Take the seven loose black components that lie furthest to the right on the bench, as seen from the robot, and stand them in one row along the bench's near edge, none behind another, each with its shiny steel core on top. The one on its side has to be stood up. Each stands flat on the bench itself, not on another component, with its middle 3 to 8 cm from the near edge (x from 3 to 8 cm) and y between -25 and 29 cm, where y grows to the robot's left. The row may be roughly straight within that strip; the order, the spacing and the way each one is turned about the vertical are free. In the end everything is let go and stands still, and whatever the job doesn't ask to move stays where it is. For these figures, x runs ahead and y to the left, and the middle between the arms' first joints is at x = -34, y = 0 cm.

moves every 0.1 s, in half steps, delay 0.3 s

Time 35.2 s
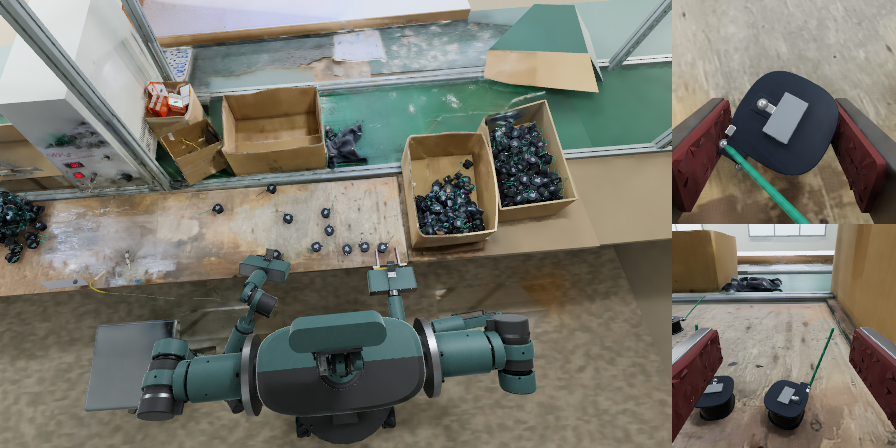C566 R535788353492509599600501508058e614782287 L437805355513574566598500480042e408791248

L500506500500500500517
L500502500500500500517
L500500500500500500512
hold
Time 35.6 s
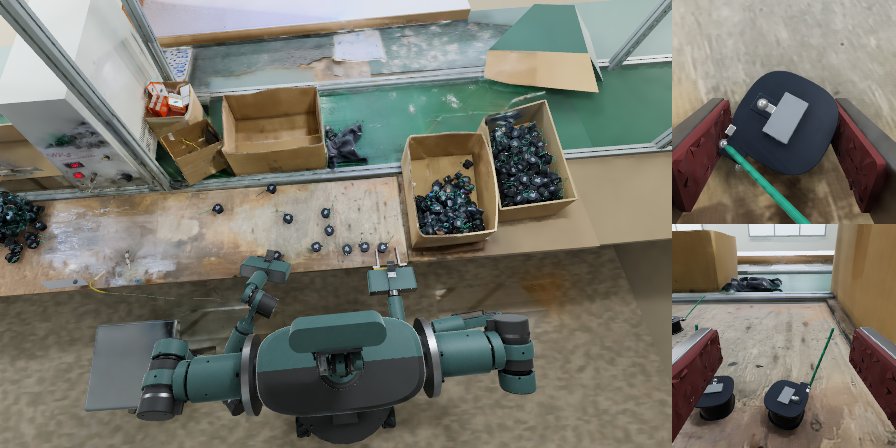C566 R535788353492509599600501508058e614782287 L437808355513574565598500480047e407791247

hold
hold
L499466492
L497432484
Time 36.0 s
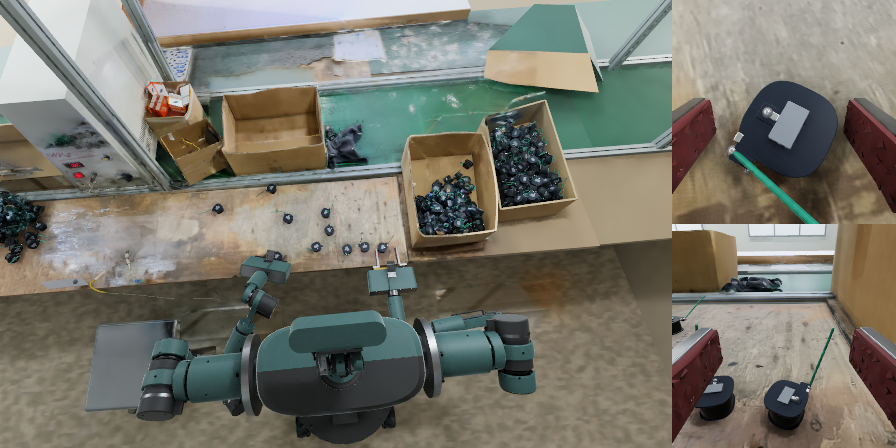C566 R535788353492509599600501508058e614782287 L437808355513574566598500480058e408791248

L518426498
L539436509
L527462508
L506488505e516496503
Le508498495
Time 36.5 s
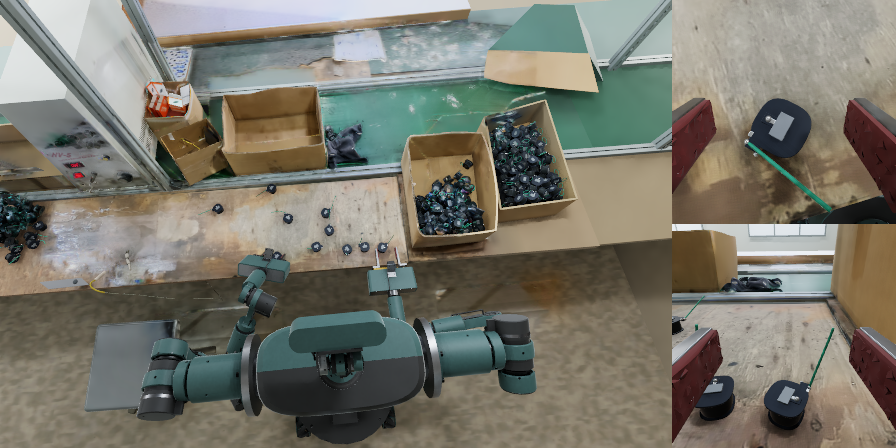C566 R535788353492509599600501508058e614782287 L440795353513575565598500481058e412791252

hold
hold
hold
L520504506498508502500e505498510
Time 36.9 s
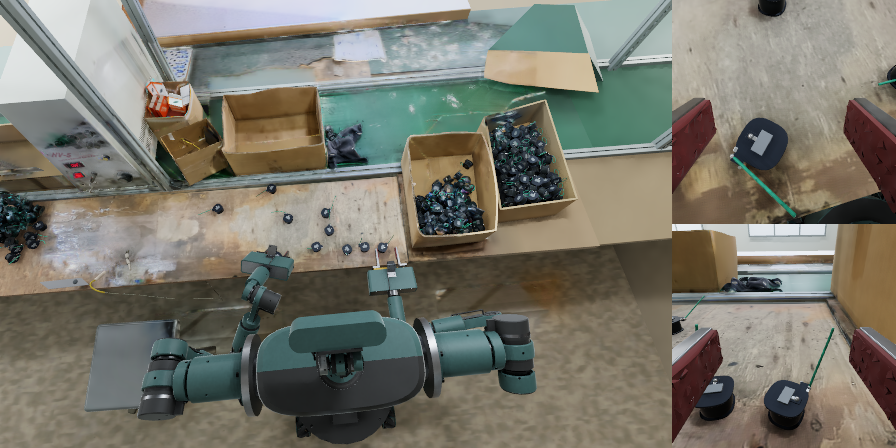C566 R535788353492509599600501508058e614782287 L441794354513575565598500480058e416790256

L569516518492524505500e514492541
L616526528485540507500e526484575
L630526527481548508500e532474591
L613518520481542506500e531472585
L573508510488528503500e521478556
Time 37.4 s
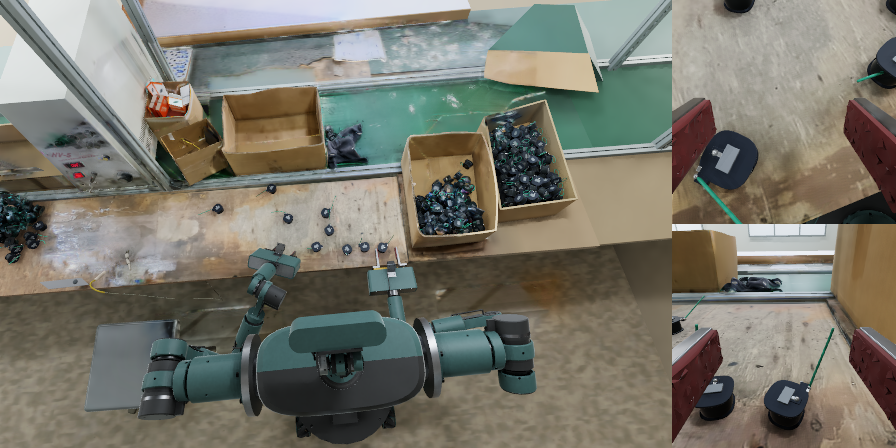C566 R535788353492509599600501508058e614782287 L455798357521579557593502464058e419788263

L530500505496512502500e508490523
L506496503
hold
hold
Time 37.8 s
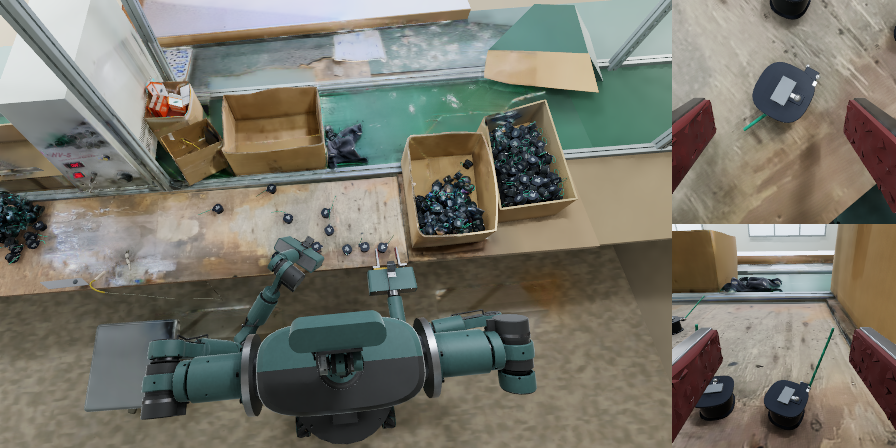C566 R535788353492509599600501508058e614782287 L471800359529585544583500445058e423784275

hold
L505516507
L511532515
L511536517
L511534517
L509524513500500500494
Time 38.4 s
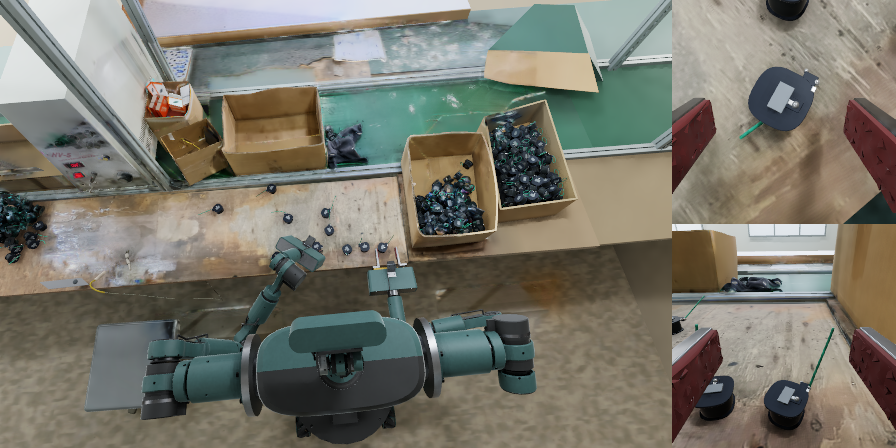C566 R535788353492509599600501508058e614782287 L473804361529585544583501444058e423784275

L505516508500500500494
L502506504500500500460
L500502502500498500460
L500500500500500500473
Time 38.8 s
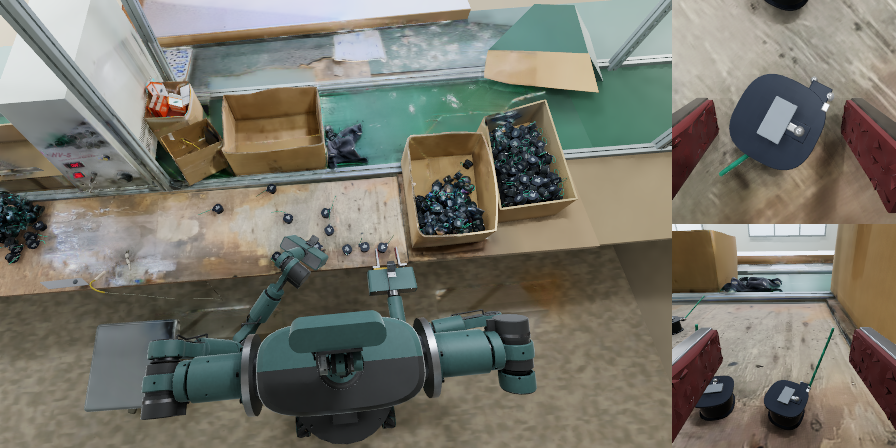C566 R535788353492509599600501508058e614782287 L474809363529585544583501444054e422784275

L500500500500500500475
L500500500500500500475
L500500500500500500475
L493484487
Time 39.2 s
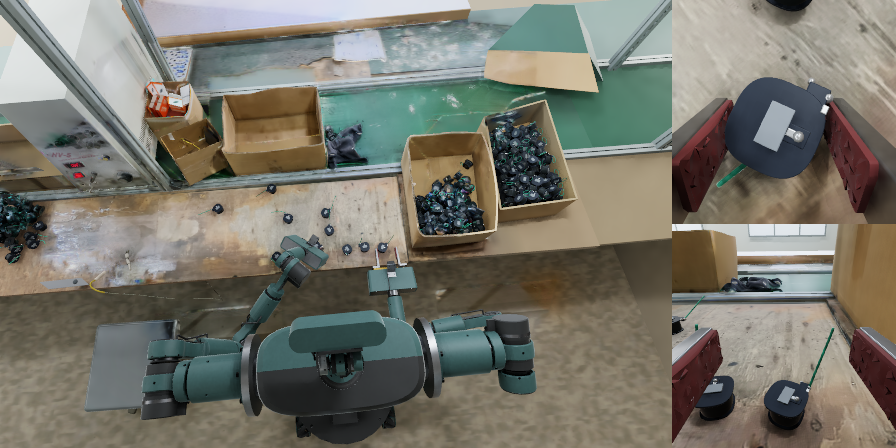C566 R535788353492509599600501508058e614782287 L474809363529585544583500445039e422784275

L486468475
L485490469
L483516466
L488522477
L497514494
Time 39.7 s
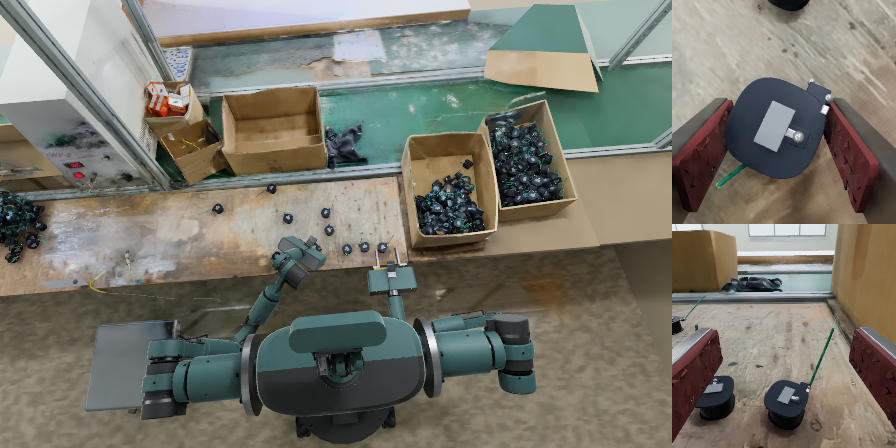C566 R535788353492509599600501508058e614782287 L472806360529585545584500445039e422785273

L500506500500500500521e509500489
L500500500500500500521e509500491
L500500498500500498513
hold
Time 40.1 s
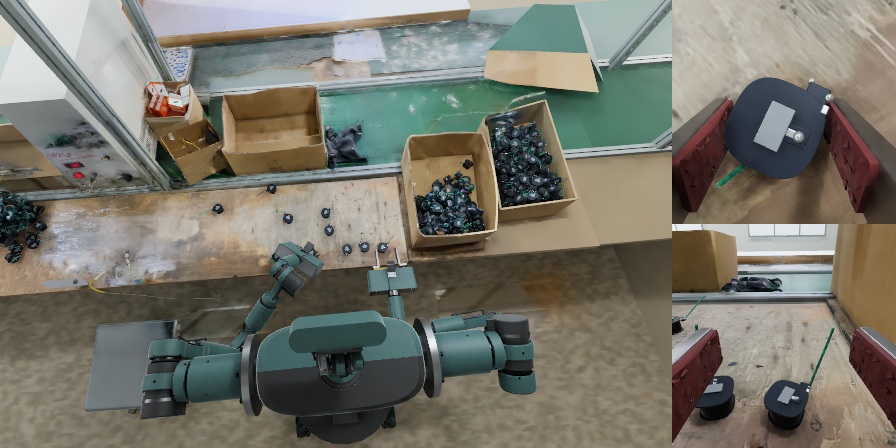C566 R535788353492509599600501508058e614782287 L470809357529585544583501445045e420787270

hold
hold
L496466496
L493432489
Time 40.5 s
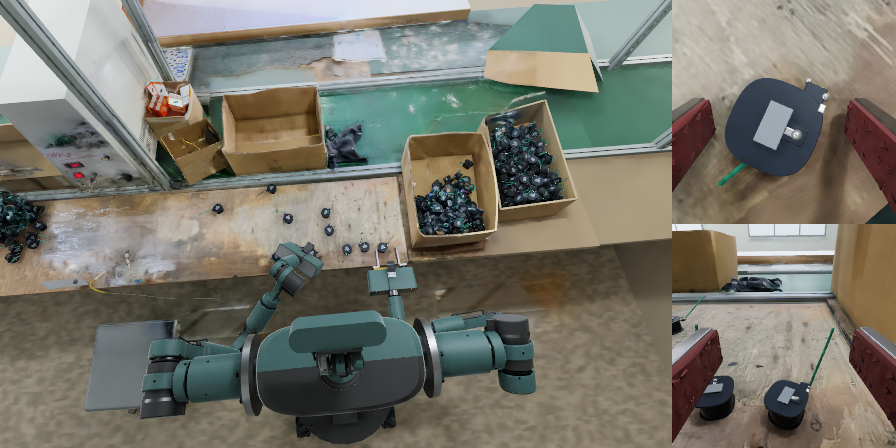C566 R535788353492509599600501508058e614782287 L470808356529585544583500445059e422786270

L509426511
L525436532
L518462524
L503488506
hold
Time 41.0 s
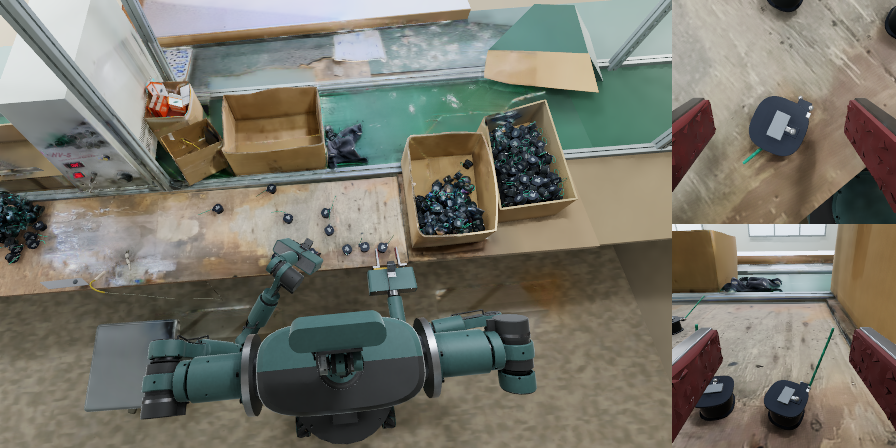C566 R535788353492509599600501508058e614782287 L472795359529585545583500445059e426783275

Le508498497
Le508498497
hold
hold
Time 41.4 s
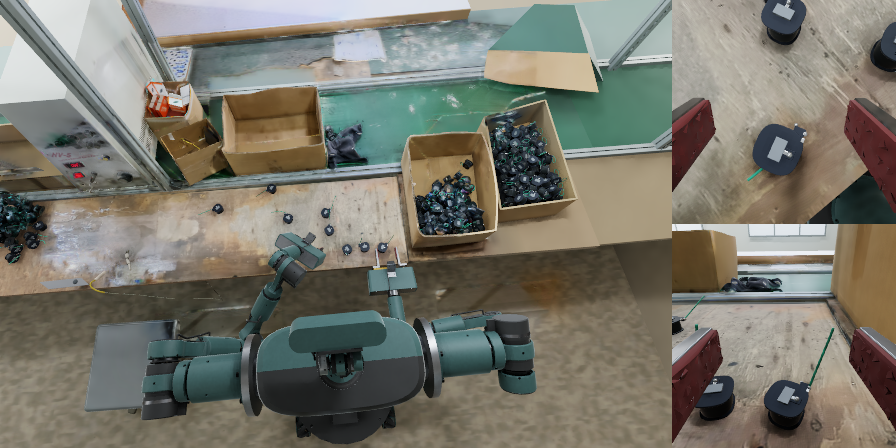C566 R535788353492509599600501508058e614782287 L472794359529585544583501445059e428782278

hold
L503502510e503496506
L513506537502498502500e502488526
L522510570504498504500e500478548
L524514592504498504500e498468566
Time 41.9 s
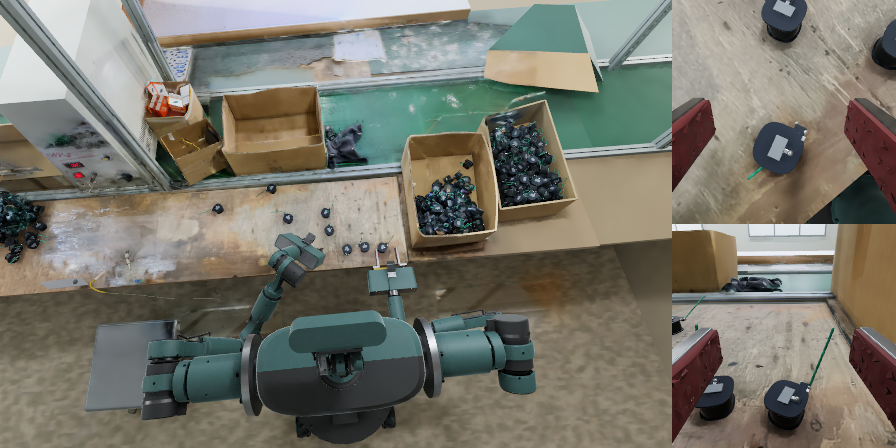C566 R535788353492509599600501508058e614782287 L473795361529585544583501445059e428780280

L523514602502496502500e498462572
L519514602500494498500e500456572
L516512592498492496500e500456564
L510508571498494498500e502462550
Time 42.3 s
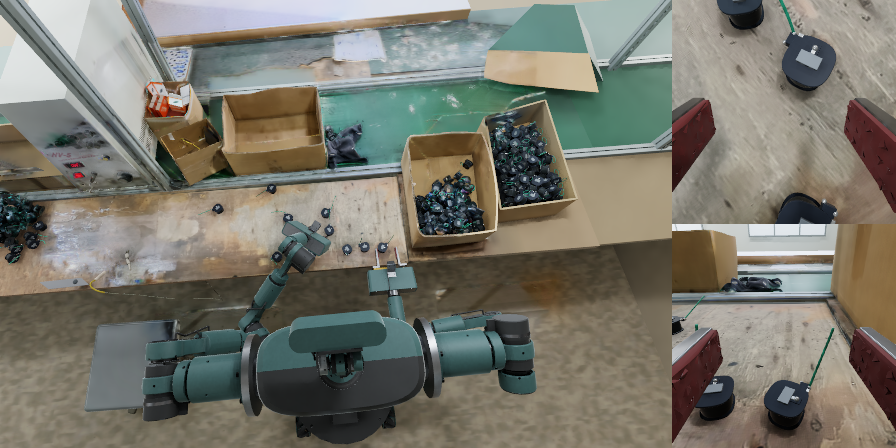C566 R535788353492509599600501508058e614782287 L477798377526585546584503447059e428776289

L506502543500496498500e501476530
L503498516e501490512
hold
hold
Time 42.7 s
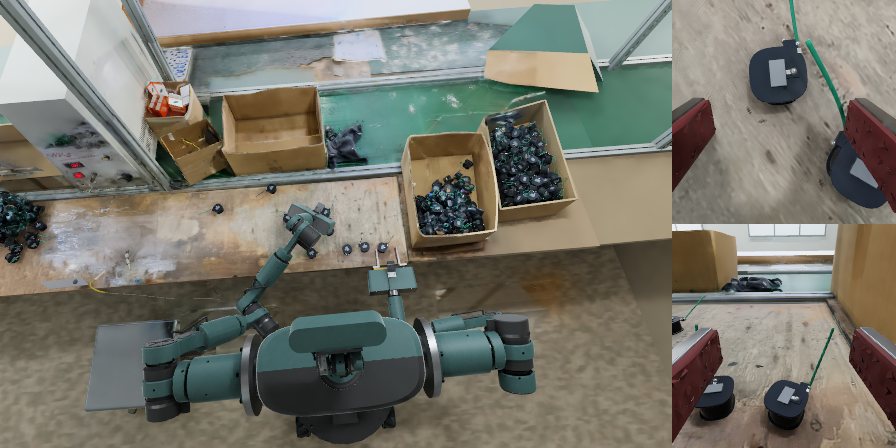C566 R535788353492509599600501508058e614782287 L479801392525585547587501451059e427769299

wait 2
L507516511
L514532521498502500500
L514534523
L512530521
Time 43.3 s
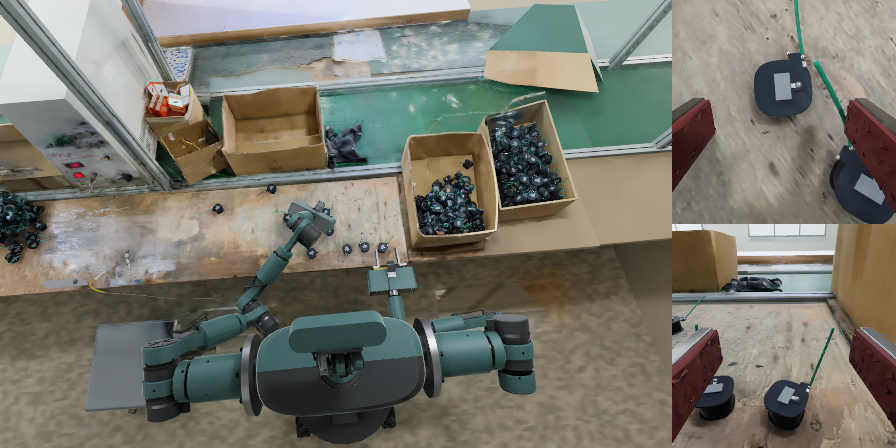C566 R535788353492509599600501508058e614782287 L480803394525585546587501451059e428768301

L507524513500500500494
L505514508500500500494
L502506504500500500460
L500500502500500500460
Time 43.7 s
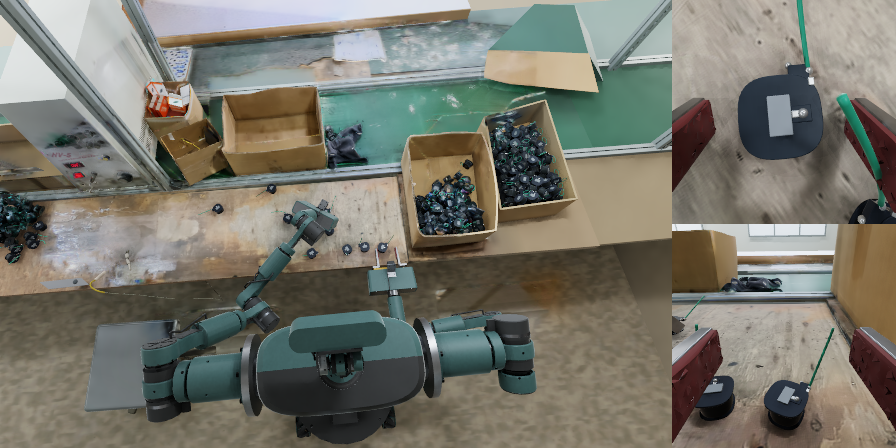C566 R535788353492509599600501508058e614782287 L482809397526585545587501450056e428766303

L500500500500500500473
L500500500502500500479
L500500500500500500479
L500500500500500500479
